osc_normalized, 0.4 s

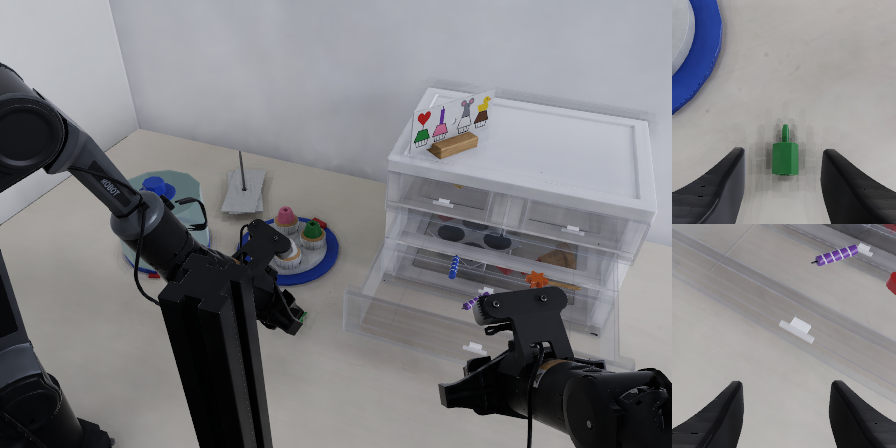R 218 -155 148, 59 38 -71, 54 -84 0, 46. L 303 145 49, 56 -28 -78, -44 -90 0, 39. Camera -199 -140 657, 72 30 -62, 38 -93 0

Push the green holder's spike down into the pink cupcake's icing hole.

[0.000, 0.000, 0.000, 0.000, 0.000, 0.000, 0.06, 0.013, -0.007, -0.063, 0.000, 0.000, 0.000, 0.17]
